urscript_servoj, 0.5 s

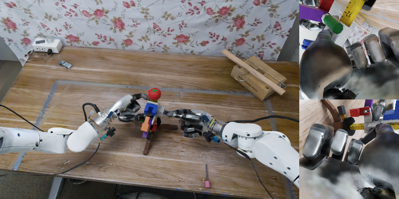R joints -43 -67 -33 -116 75 -30 -2, 509 -81 168, 27 96 3, -54 12 83, 37, tips 29 -136 246, 28 -186 247, 29 -143 144, 51 -138 138, 63 -148 117. L joints -11 44 125 -78 -30 -42 42, 530 -11 169, -4 -96 -27, 100 -5 2, 26, tips -42 152 229, -42 189 229, -14 157 133, 6 159 130, 23 168 117. Camera 36 -36 891, 60 4 -80, 6 -100 0
servoj([-0.7555, -1.1656, -0.5722, -2.0207, 1.3027, -0.5190, -0.0336]) # right
rq_move(156) # right
set_thumb([0.029, -0.136, 0.246]) # right
set_index([0.028, -0.186, 0.247]) # right
set_middle([0.029, -0.143, 0.144]) # right
set_ring([0.051, -0.138, 0.138]) # right
set_little([0.063, -0.148, 0.117]) # right
servoj([-0.1897, 0.7733, 2.1740, -1.3613, -0.5152, -0.7372, 0.7301]) # left
rq_move(185) # left
set_thumb([-0.042, 0.152, 0.229]) # left
set_index([-0.042, 0.189, 0.229]) # left
set_middle([-0.014, 0.157, 0.133]) # left
set_ring([0.006, 0.159, 0.130]) # left
set_little([0.023, 0.168, 0.117]) # left

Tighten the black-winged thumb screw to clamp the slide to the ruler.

servoj([-0.7674, -1.1684, -0.5720, -2.0254, 1.2854, -0.4970, -0.0348]) # right
rq_move(99) # right
set_thumb([0.026, -0.127, 0.249]) # right
set_index([0.026, -0.193, 0.248]) # right
servoj([-0.1896, 0.7726, 2.1743, -1.3620, -0.5148, -0.7379, 0.7284]) # left
rq_move(107) # left
set_thumb([-0.048, 0.141, 0.231]) # left
set_index([-0.046, 0.200, 0.231]) # left
